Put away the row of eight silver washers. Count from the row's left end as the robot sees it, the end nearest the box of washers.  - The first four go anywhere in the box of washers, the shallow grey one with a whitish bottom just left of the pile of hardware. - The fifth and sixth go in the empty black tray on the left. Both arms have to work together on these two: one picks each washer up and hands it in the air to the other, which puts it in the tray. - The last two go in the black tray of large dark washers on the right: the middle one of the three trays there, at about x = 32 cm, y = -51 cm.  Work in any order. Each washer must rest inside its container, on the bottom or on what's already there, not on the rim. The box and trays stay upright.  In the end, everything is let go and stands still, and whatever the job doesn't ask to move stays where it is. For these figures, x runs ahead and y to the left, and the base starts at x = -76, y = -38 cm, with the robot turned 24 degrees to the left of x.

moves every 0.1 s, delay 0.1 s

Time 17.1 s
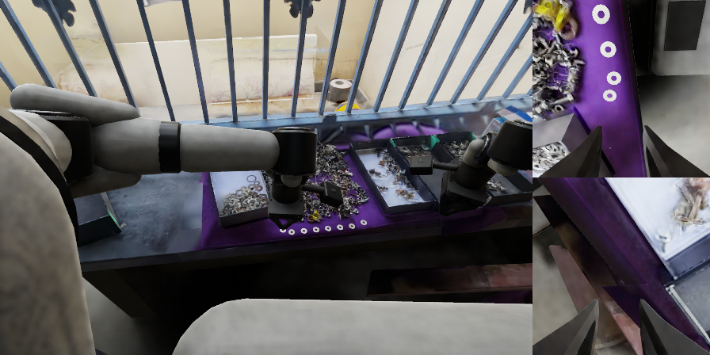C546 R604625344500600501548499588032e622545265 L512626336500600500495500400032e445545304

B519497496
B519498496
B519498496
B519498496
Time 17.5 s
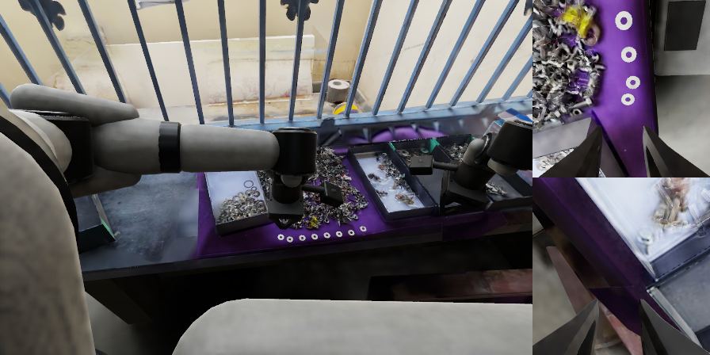C547 R603622342500600501547499588032e622543263 L511624334500600500496500400032e445543301

B514498497
B509499498
B505499499
hold
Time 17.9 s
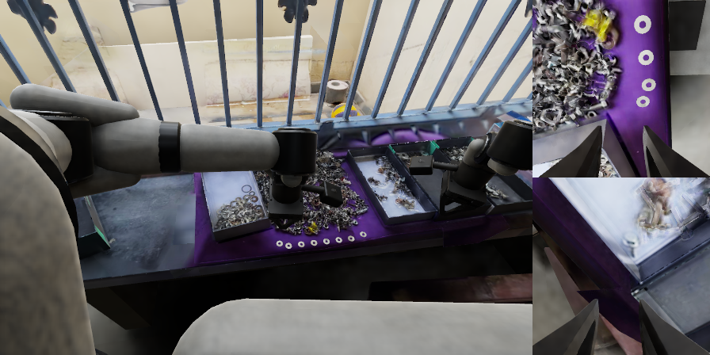C547 R599622343500600501547499588032e619542264 L507624334500600500496500400032e441542301

hold
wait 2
L500503497
L499506495
L497513489
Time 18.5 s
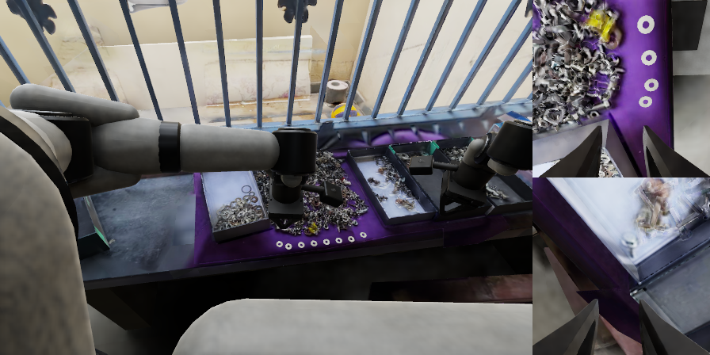C547 R599622343500600501547499588032e619542264 L507624335500600501496501400032e441543301

L496519484
L497515487
L496513493
L496513496
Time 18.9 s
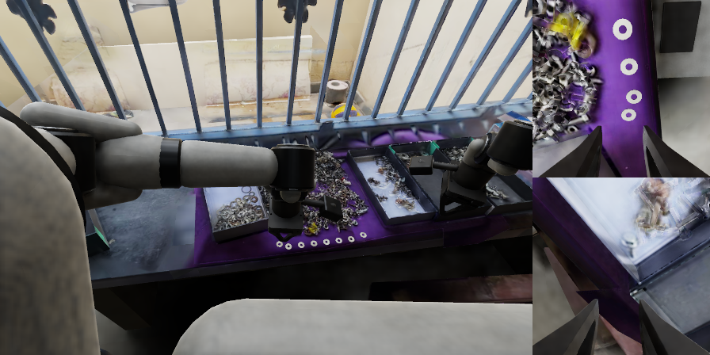C547 R599622343500600501547499588032e619542264 L507629330500600500496500400032e440547300

L496514495
L496513494
L497509498e501500500
L497509500e501499501
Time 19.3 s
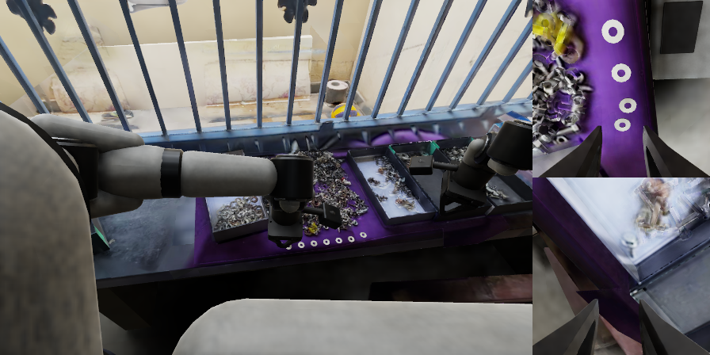C547 R599622343500600501547499588032e619542264 L507633328501600500496500400032e440550300

L498509499
L500505502
L501504500
L500505499
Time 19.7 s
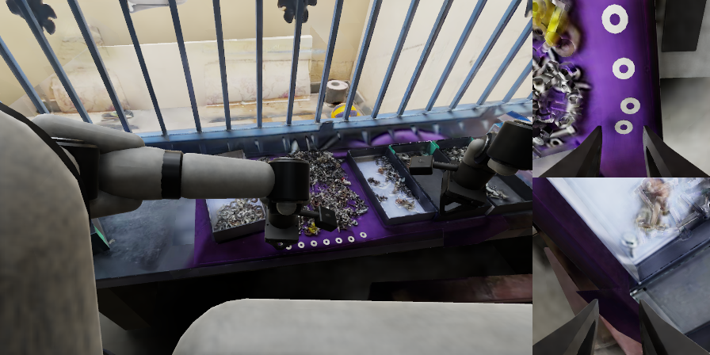C547 R599622343500600501547499588032e619542264 L505635328500600500497500400032e440550300

L500506499
L500505499
L501503500
L501502500
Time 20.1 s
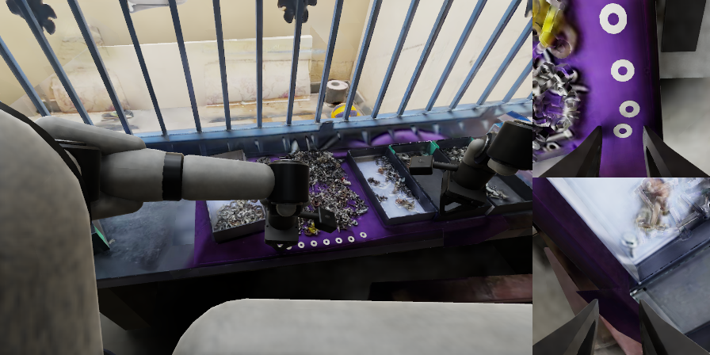C547 R599622343500600501547499588032e619542264 L505637328500600500497500400032e440550300

L500502500
L500502500
L500502501
hold
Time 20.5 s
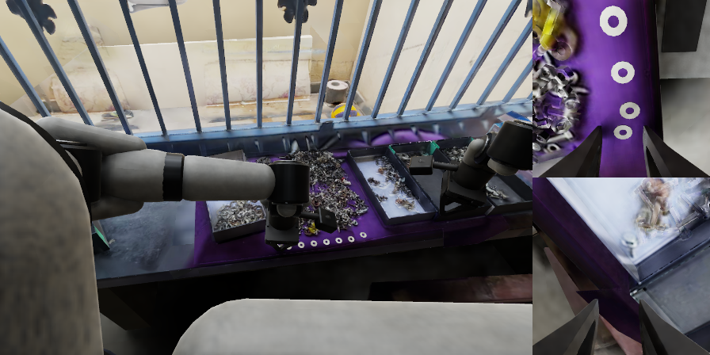C547 R599622343500600501547499588032e619542264 L506637328500600500497500400032e440550300

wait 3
L500501500
L500502500
L499502500500500500477
L500501500500500500477
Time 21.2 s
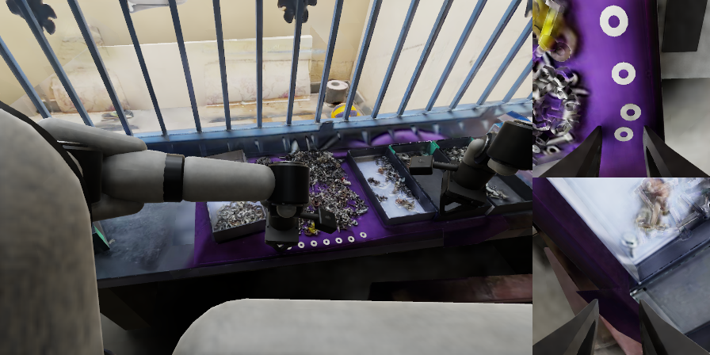C547 R599622343500600501547499588032e619542264 L506637328500600500496500400027e440551300

L499499499500500500488
hold
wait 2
L499489501501498499506
L499478501502496499500
